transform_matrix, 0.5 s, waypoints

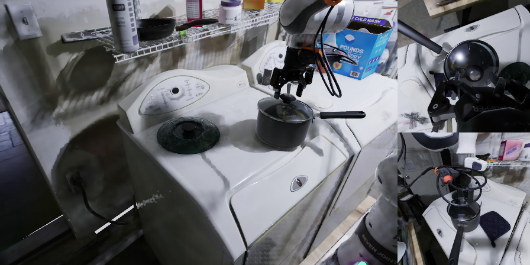R 432 -170 161, -4 8 -100, 30 95 7, 88. Camera 0 525 561, 65 -48 -58, -59 -80 0
matrix: -0.954 0.296 -0.036 0.432 0.292 0.953 0.083 -0.170 0.059 0.069 -0.996 0.161; gripper: 0.088

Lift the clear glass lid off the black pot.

matrix: -0.955 0.296 -0.021 0.429 0.293 0.953 0.077 -0.169 0.042 0.067 -0.997 0.158
